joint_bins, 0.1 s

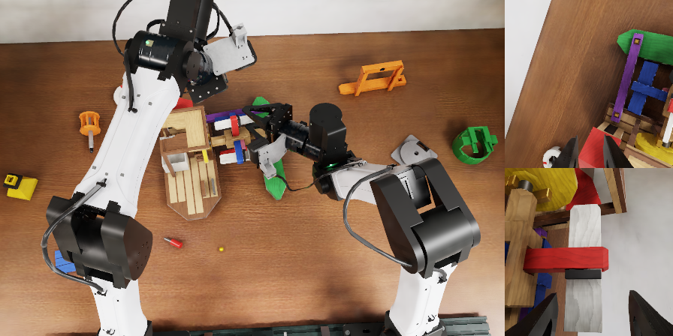R joints 20 117 53 48 -34 -87, 443 16 140, 55 80 -23, 29 8 95, 43. L joints -19 117 120 -61 2 51, 483 86 250, 48 -21 -85, -84 -39 -38, 17. Camera 19 32 914, 37 -2 -93, -4 -100 0

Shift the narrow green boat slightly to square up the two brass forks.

128 128 128 128 128 128 118 128 128 128 128 128 128 47
